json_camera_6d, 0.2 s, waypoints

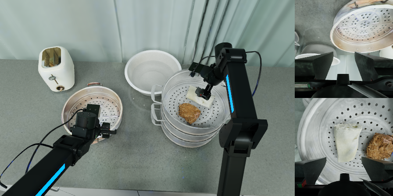R 241 -44 859, -18 34 92, -52 76 -38, 83. L -195 112 818, 8 -14 99, -99 -9 7, 44. Camera 949, -1 -54 -84
{"right": {"position": [0.241, -0.044, 0.859], "rotation": [0.832, 0.553, -0.039, -0.524, 0.761, -0.382], "gripper": 0.083}, "left": {"position": [-0.195, 0.112, 0.818], "rotation": [-0.075, 0.987, 0.143, -0.994, -0.085, 0.068], "gripper": 0.044}}

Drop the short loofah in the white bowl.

{"right": {"position": [0.239, -0.040, 0.862], "rotation": [0.835, 0.549, -0.043, -0.518, 0.756, -0.401], "gripper": 0.083}, "left": {"position": [-0.198, 0.110, 0.818], "rotation": [-0.068, 0.986, 0.155, -0.996, -0.076, 0.049], "gripper": 0.044}}
